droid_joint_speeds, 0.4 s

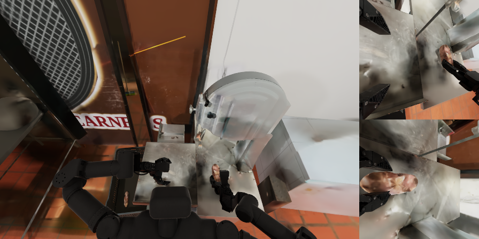R joints 87 -66 -70 -162 -102 21 -51, 332 -278 595, 73 4 -68, 5 -100 0, 47. L joints 83 120 104 -146 80 60 -11, 321 19 662, 21 -60 -77, -97 0 -26, 107. Camera -72 -46 1602, 67 3 -74, 4 -100 0

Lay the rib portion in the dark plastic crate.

[0.00, 0.00, 0.00, 0.00, 0.00, 0.00, 0.00, 0.98, 0.00, 0.00, 0.00, 0.00, 0.00, 0.00, 0.00, 0.00]
